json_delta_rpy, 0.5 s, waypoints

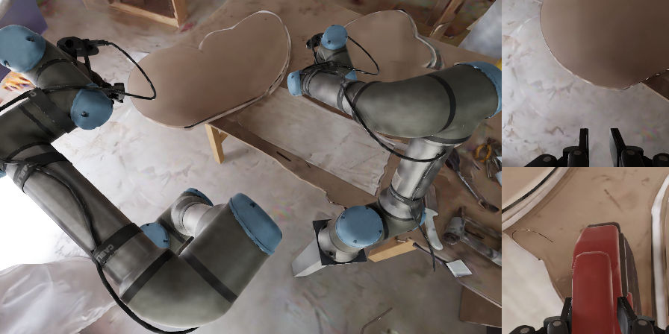R 675 -335 153, 44 -11 -89, 19 -96 22, 42. L 376 369 406, 46 -3 -89, 2 -100 4, 22. Camera -168 13 965, 46 -2 -89, -8 -100 -2

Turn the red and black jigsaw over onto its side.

{"right": {"position": {"x": -5.8, "y": 31.1, "z": -11.2}, "rotation": {"roll": -12.0, "pitch": -3.1, "yaw": 0.4}}}
